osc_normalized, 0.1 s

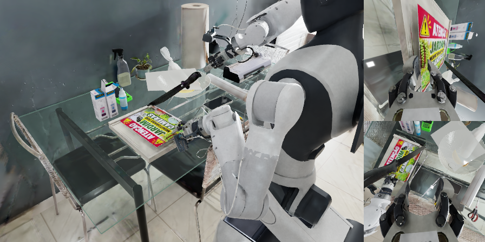R 411 41 296, 68 30 -67, 40 -92 0, 67. L 382 269 62, 77 35 -54, 57 0 82, 19. Camera -252 825 727, 60 -56 -57, -69 -73 0

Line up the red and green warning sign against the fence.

[0.000, 0.000, 0.000, 0.000, 0.000, 0.000, -0.04, 0.015, -0.001, 0.002, 0.000, 0.000, 0.000, 0.69]
